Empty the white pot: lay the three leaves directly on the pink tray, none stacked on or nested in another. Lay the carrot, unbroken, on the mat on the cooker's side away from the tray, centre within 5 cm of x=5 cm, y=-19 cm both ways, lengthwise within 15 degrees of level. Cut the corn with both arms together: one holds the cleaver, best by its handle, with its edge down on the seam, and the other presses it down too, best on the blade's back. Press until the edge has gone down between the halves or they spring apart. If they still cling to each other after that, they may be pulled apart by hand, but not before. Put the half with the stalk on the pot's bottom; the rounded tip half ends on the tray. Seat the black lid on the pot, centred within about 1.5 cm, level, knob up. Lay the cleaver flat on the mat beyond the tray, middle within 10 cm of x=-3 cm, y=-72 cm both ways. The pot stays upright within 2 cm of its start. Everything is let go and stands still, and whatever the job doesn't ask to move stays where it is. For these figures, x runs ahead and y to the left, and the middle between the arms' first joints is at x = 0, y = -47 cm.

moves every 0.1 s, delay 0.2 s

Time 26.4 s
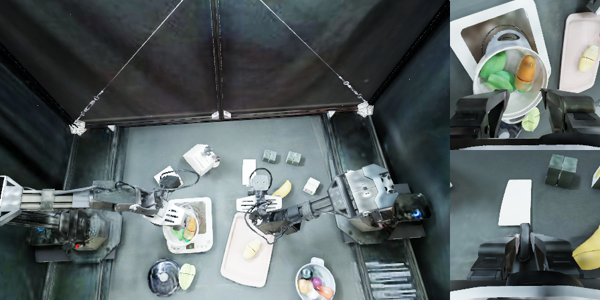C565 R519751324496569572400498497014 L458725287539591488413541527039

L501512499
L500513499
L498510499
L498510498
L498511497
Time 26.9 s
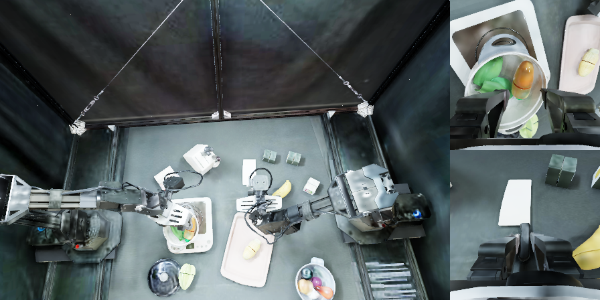C565 R519751324496569572400498497014 L460728287540591488413542526039

L499513497
L498511497
L496508497
L496505497
L496505497
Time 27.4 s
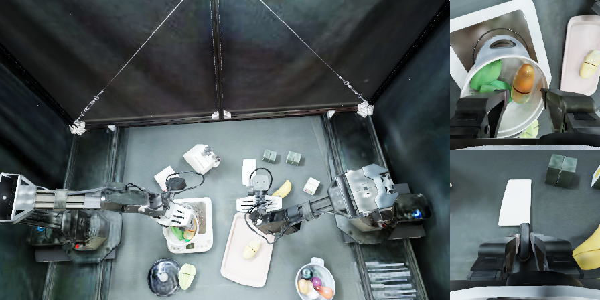C565 R519751324496569572400498497014 L461731287540591488413542526039

L496504497
L496504498
L496504498
L498503498
L499501499
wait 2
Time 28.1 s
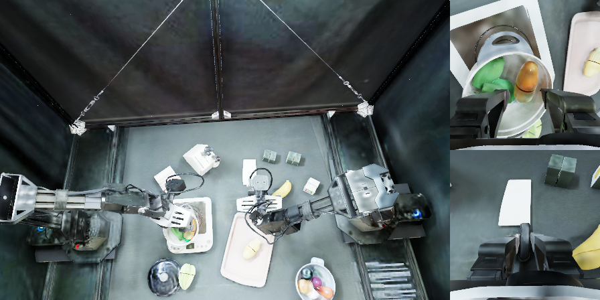C565 R519751324496569572400498497014 L460732286539591488413541527039

L501503499
L502505500
L502505499
L502505499
L502506499
L503507499501499501500
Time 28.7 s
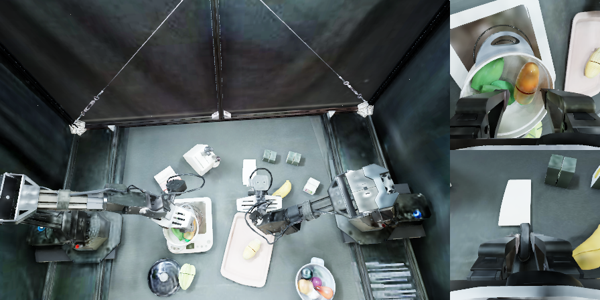C565 R519751324496569572400498497014 L461733286539591488413541527039

L503508499
L503505498
L503504499
L504505499
L504507499
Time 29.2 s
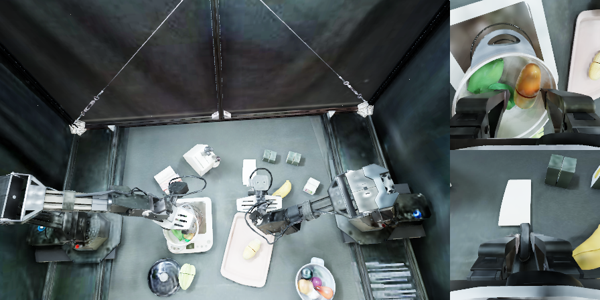C565 R519751324496569572400498497014 L462736286538592489412540527039

L504507499
L500500500
L500500500
L500500500
L500498500
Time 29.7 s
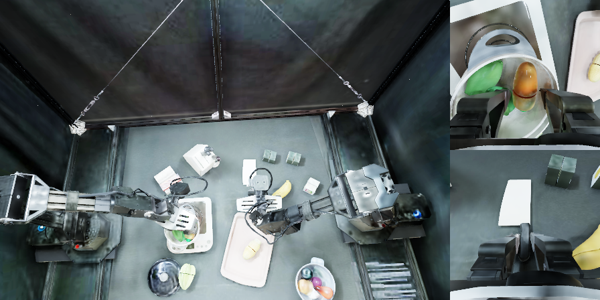C565 R519751324496569572400498497014 L463737286539591489412541526038

L501497500
L501498500
L501498500
L502498500
L502498501
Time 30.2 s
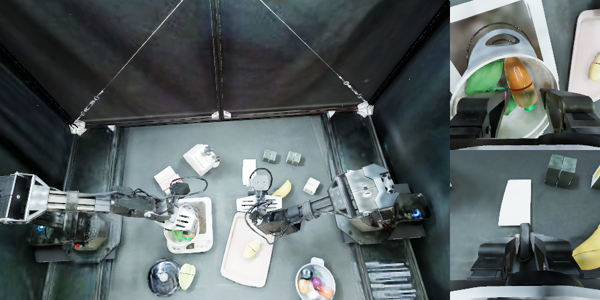C565 R519751324496569572400498497014 L463737285538592489412540526038

L502499500500500499496
L502501500500500499495
L502503500
L501505500
L500507500
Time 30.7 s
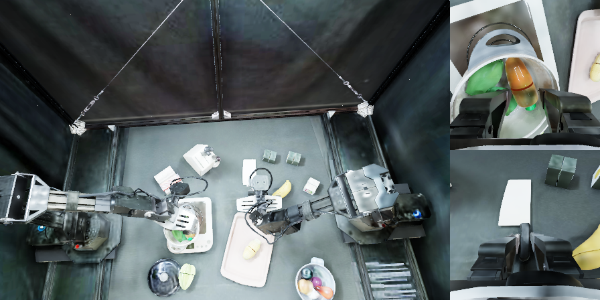C565 R519751324496569572400498497014 L463738285538592489412540526034

L500500500
L500500500
hold
hold
hold
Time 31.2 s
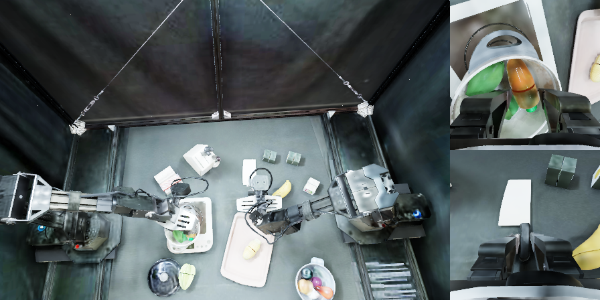C565 R519751324496569572400498497014 L463738285538592489412540526034

L501502500
L502504500
L502506500
L500500500
L500500500
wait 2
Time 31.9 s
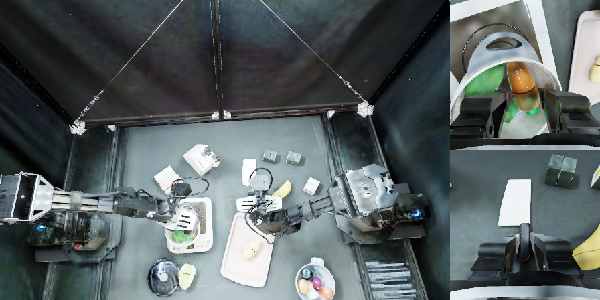C565 R519751324496569572400498497014 L464739286539592489412540526034

L500500500500500500495
L499500500500500500495
L500500500500500500493
L500500500500500500506
hold
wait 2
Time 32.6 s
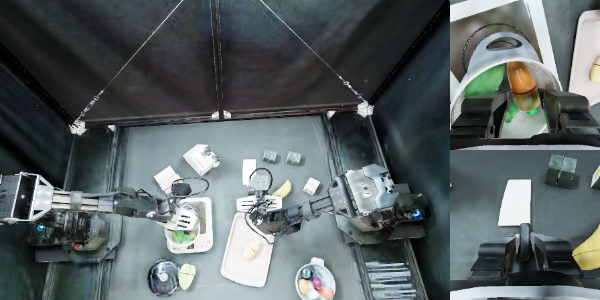C565 R519751324496569572400498497014 L464739286539592489412540526032

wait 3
L498494500
L497487501
L496478502500499501500
L497472503501498501500
L493462505501495503500
L489454506501494505500
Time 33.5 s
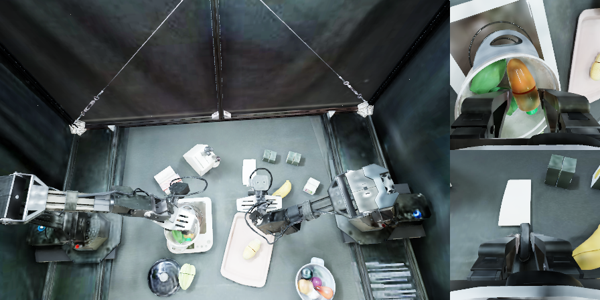C565 R519751324496569572400498497014 L462736285536592489411538526032

L483463507502494506500
L481476506502495506500
L483486505502495505500
L487489504501496504500
L490491504501497503500
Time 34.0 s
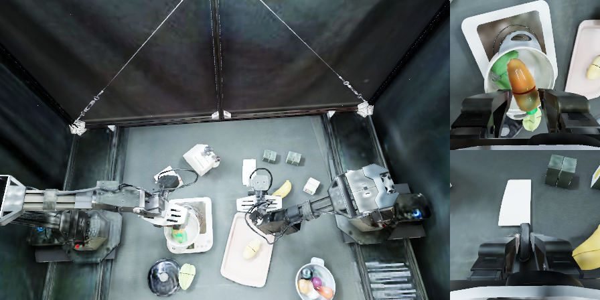C565 R519751324496569572400498497014 L455723287528596493406529518032

L495493503
L496495503
L495496503500498500500
L493496503501497501500
L492498504501497502500
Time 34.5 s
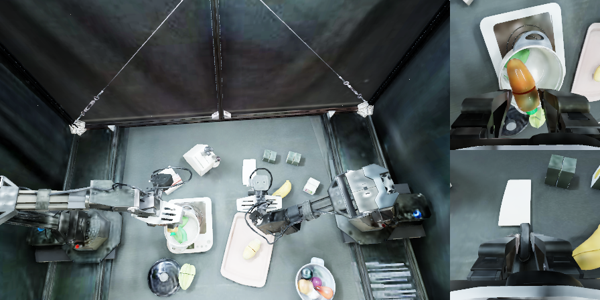C565 R519751324496569572400498497014 L451721288525597494405525516032

L491499504501497503500
L493500503
L495501502
L498501501
L498501502
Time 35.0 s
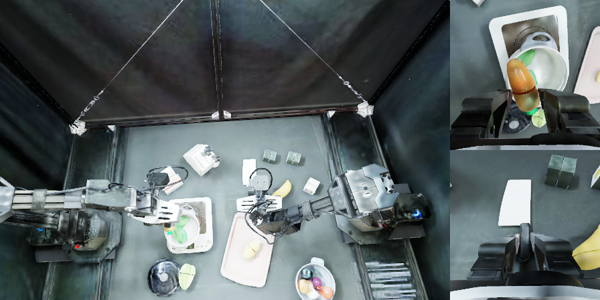C565 R519751324496569572400498497014 L449720288522597495404523514032

L498501501
L498501501
L498501501
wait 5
R500489500 L488502505
R500478500 L478504509
R501472498 L469505514
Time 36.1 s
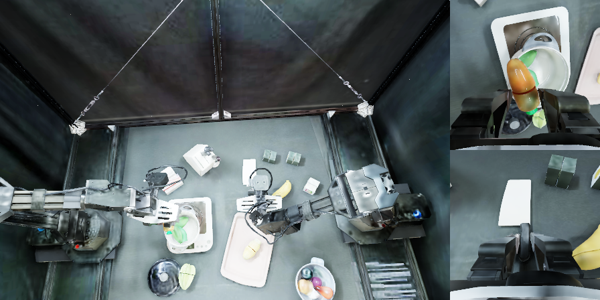C565 R519751324496569572400499496014 L447720288522597496403522513032

R502474496 L464507516
R502478495 L465507516
R510480486 L466513515499498502500
R518482476 L467519515500497504500
R516487477 L476517510500497504500
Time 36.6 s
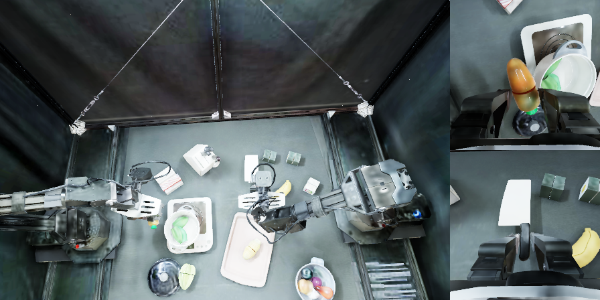C565 R521741324497569572400498498014 L434722294522597496403523513032

R519491475 L485520507500494507500
R524492473 L490525505501492510500
R524493473 L492526505501492511500
R525494470 L494527503501493511500
R528494470 L496529502501493511500
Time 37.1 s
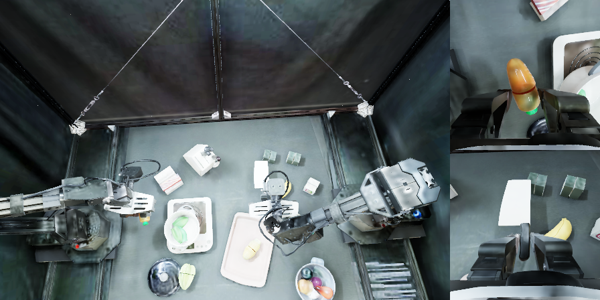C565 R530735314497569572400498497014 L425731298514599498401514504032

R525494472 L497527501501494510500
R526494472 L498522500501497506500
R528494471 L498519499501499503500
R526494473 L499516499
R526494472 L499516499
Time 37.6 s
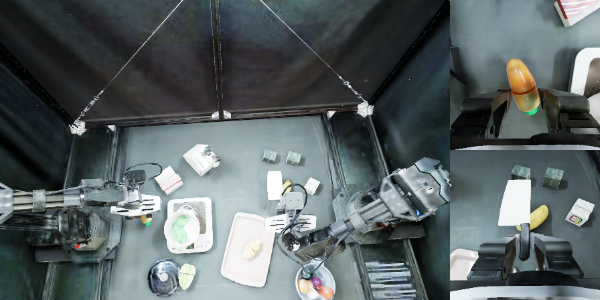C565 R541732303496569572400498497014 L424741299502600500400502494032

R528494471 L499516499
R526495473 L498514498
R527494473 L498509499499501502514
R528494472 L499505499499501502513
R526495475 L498503499499500502509
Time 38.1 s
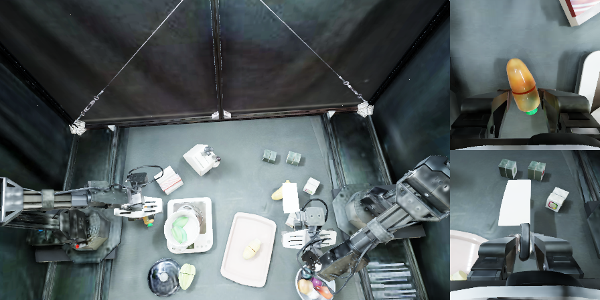C565 R552729291496570572400497497014 L424746299501600500400501494034

R523496477 L499490499
R520496479 L499478499
R513498485 L504465500
R506499491 L507459500
R500500495 L508462500
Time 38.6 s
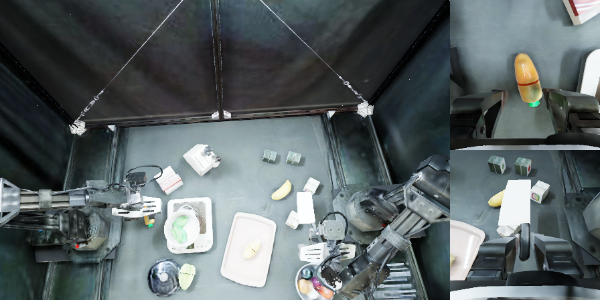C565 R562726283496569572400498497014 L423742298499600499400499494045

R499500496 L513463498
R500500496 L518463496
R500501497 L516471496
R500501497 L521478493499495502500
R500501498 L528481491499488506500
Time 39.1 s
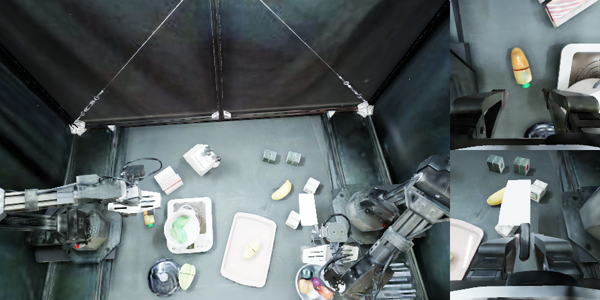C565 R563726282497570572400498497014 L426727298499600499400499494045

L536485486498485508500
L540489484497485509500
L531493488498490506500
L531495488498490506500
L536494486498488507500
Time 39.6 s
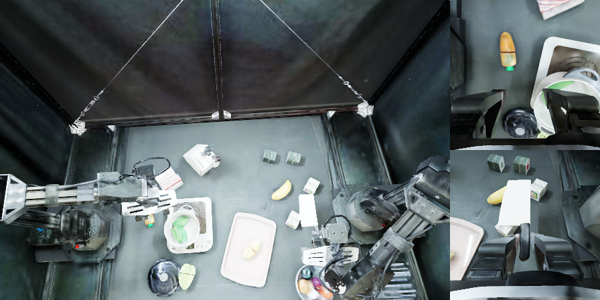C565 R563726281496570572400498497014 L438721294490599496404489476045

L531495488498490506500
L530495487498490506500
L530494488498489506500
L530494487498490506500
L523501488498493504500
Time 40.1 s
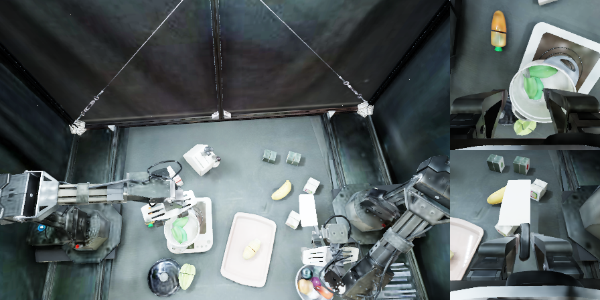C565 R563726281496569572400498497014 L451720290481598491411479460045

L516507489498495503500
L511509492499496502500
L509506493499497501500
L506505495
L503505496
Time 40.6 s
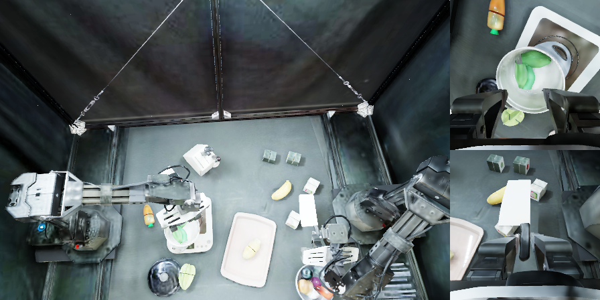C565 R563726281496569572400498497014 L458722287476596486417472451045

L502506496
L499507496
L497509496
L498506496
L499503496
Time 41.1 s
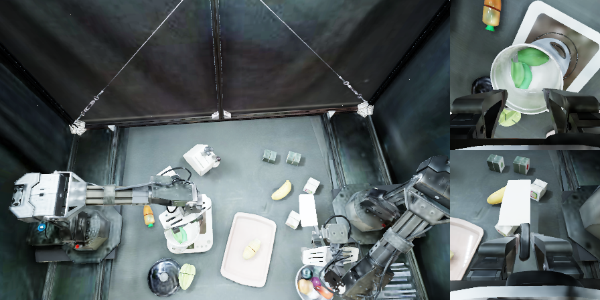C565 R563726281496569572400498497014 L459725287477596486418473451045

L499502496
L499501497
L499501497
L499501497
L499500498
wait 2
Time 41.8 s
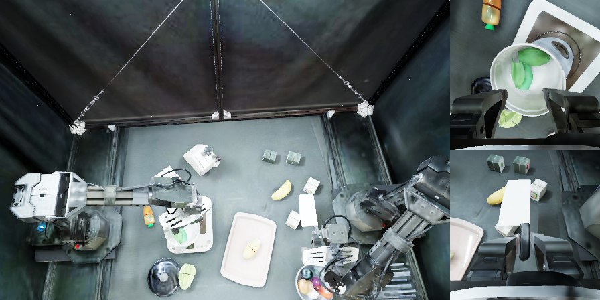C565 R563726281496569572400498497014 L458726286476596486417472451045

hold
L498509498500499500500
L495517497
L494521496500498499500
L495520497
L496519497
L496519498
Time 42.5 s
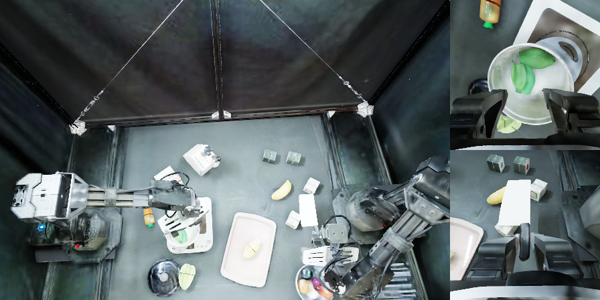C565 R563726281496569572400498497014 L457731285477596485418473449045

L497513498
L498511499
L499511499501500499500
L499510499
L501508501504501493500
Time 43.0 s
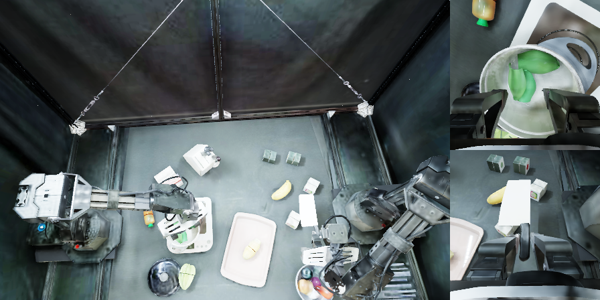C565 R563726281496569572400498497014 L456737284478596485418473449045

L504507503507501487500
L505503503507500488500
L507501504507500488500
L507501506507501487500
L508501505507501487500
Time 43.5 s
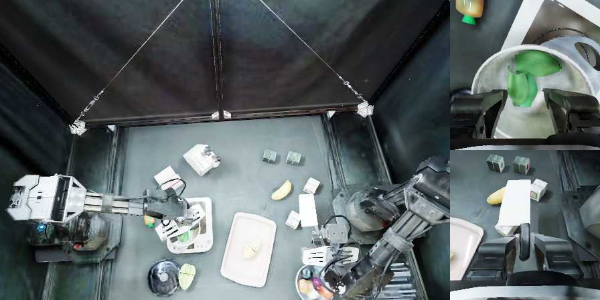C565 R563726281496569572400498497014 L456741284488599492416486447045

L505499503505501491500
L503498502502501495500
L502497501
L502497501
L502497501
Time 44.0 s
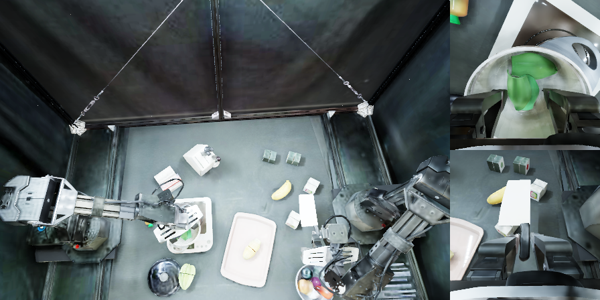C565 R563726281496569572400498497014 L458742285499600499415499447045

L502497501
L501498501
hold
hold
hold
hold
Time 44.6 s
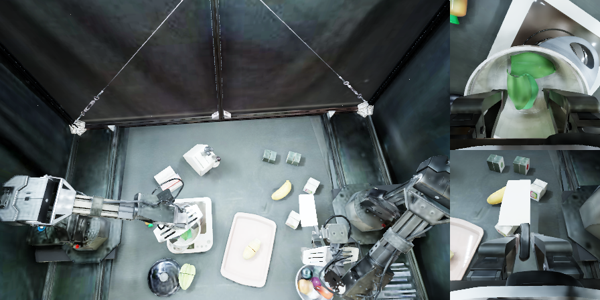C565 R563726281496569572400498497014 L458742285501600499415500447045

L499502501
L498505501
L497507502
L497507501
L500500500
L500500500500500500500
L499500500
hold
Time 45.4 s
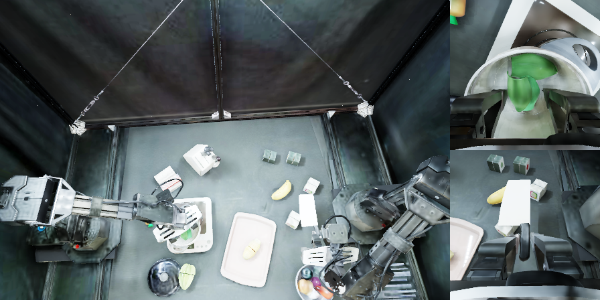C565 R563726281496569572400498497014 L458743285502600499415501447045

hold
L500500500500500500495
L500500500500500500495
L500500500500500500494
L500500500500500500494
L500500500500500500494
L500500500500500500494
L500500500500500500494
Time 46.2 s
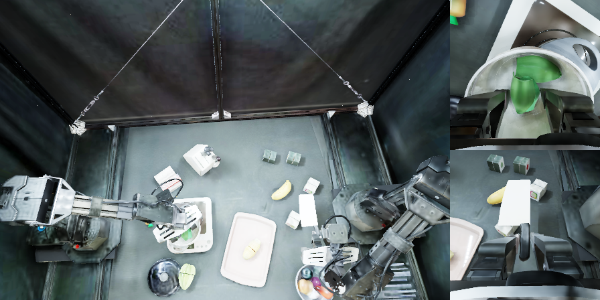C565 R563726281496569572400498497014 L458743285502600499415501447037

L500500500500500500495
L500500500500500500507
hold
hold
hold
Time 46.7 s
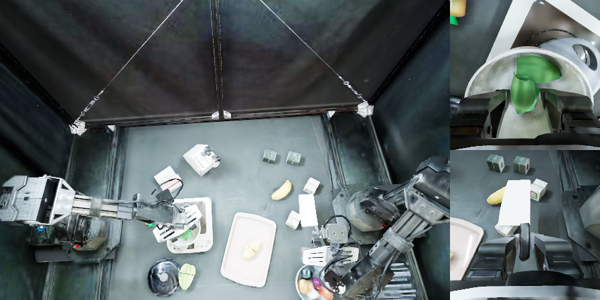C565 R563726281496569572400498497014 L458742285502600499415501447036

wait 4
L500494501
L500487501
L501476501
L504469503
L510458504
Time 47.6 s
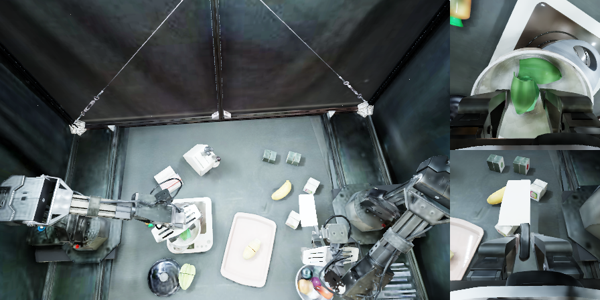C565 R563726281496569572400498497014 L457740285501600499415500447036

L514451505
L520460504
L523474503
L522486502
L519492501
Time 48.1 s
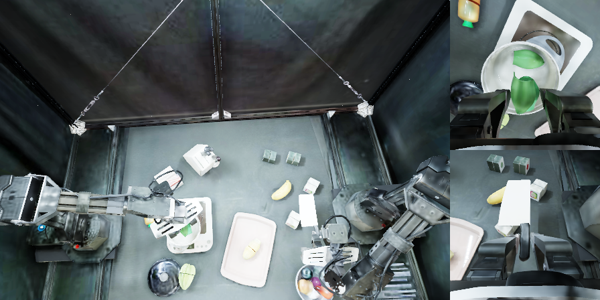C565 R563726281496569572400498497014 L461725286501600500415501448036

L516494501
L512496502
L511497502
L511497501
L512497502
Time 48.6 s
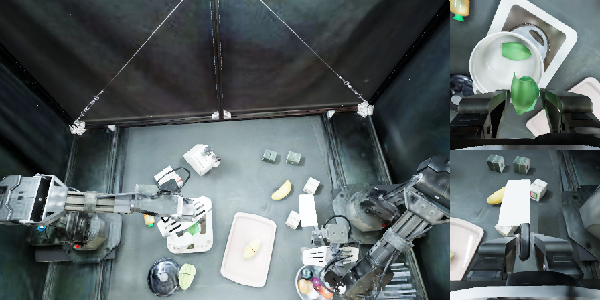C565 R563726281496569572400498497014 L466722286501600500415501448036

L513497501
L512497501
L509498501
L506499501
L505499502
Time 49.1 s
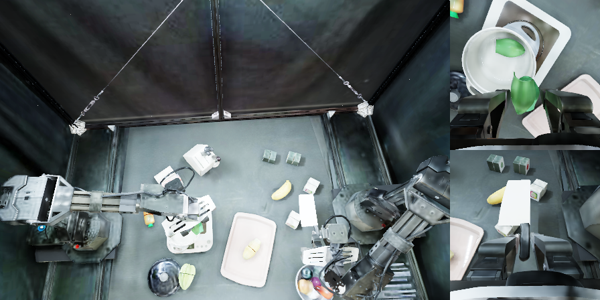C565 R563726281496569572400498497014 L469721287501600500415501448036

L505499502
L505499502
L503499501
hold
hold
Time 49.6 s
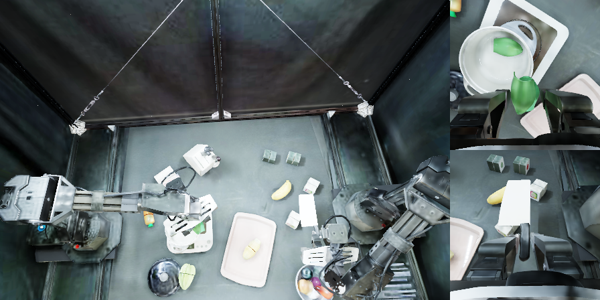C565 R563726281496569572400498497014 L470721287502600500415501448036

hold
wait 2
L514502500
L527505501
L536507501
L540507501
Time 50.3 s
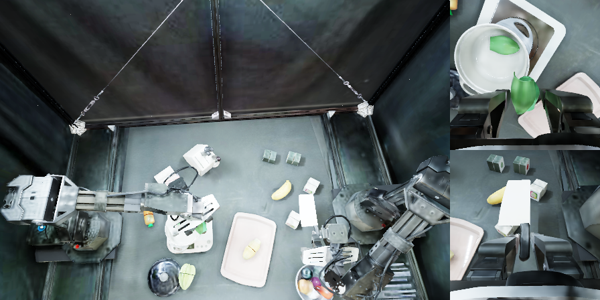C565 R563726281496569572400498497014 L473721287502600499415501447036

L541507501
L527504501
L527505501
L532508501
L530508501
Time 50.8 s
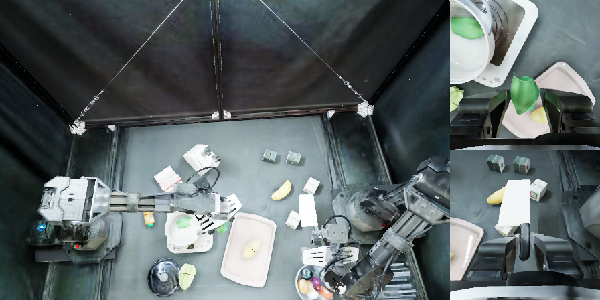C565 R563726281496569572400498497014 L489725288501600499415501447036

L525507501500504500500
L522507501500508500500
L519508501500515499500
L516509501500519499500
L514509500500521499500
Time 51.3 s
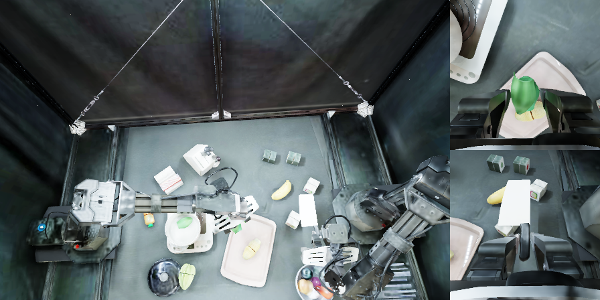C565 R563726281496569572400498497014 L500730289500600499411500454036

L513509500500521500500
L510510500500521500500
L509510500500521499500
L509510500500521499500
L510511500500522499500
